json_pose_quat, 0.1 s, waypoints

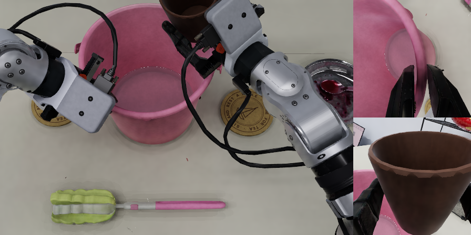R 446 -71 259, 76 63 -11, 64 -73 23, 73. L 342 50 174, 11 -53 -84, -76 49 -42, 14. Camera 82 -59 693, 42 2 -91, 4 -100 0
{"right": {"position": [0.446, -0.071, 0.259], "rotation": [0.152, -0.668, -0.333, -0.648], "gripper": 0.073}, "left": {"position": [0.342, 0.050, 0.174], "rotation": [0.068, 0.421, -0.862, 0.275], "gripper": 0.014}}

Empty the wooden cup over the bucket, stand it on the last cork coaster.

{"right": {"position": [0.438, -0.131, 0.259], "rotation": [0.138, -0.690, -0.252, -0.664], "gripper": 0.032}, "left": {"position": [0.343, 0.050, 0.174], "rotation": [0.068, 0.423, -0.861, 0.275], "gripper": 0.000}}
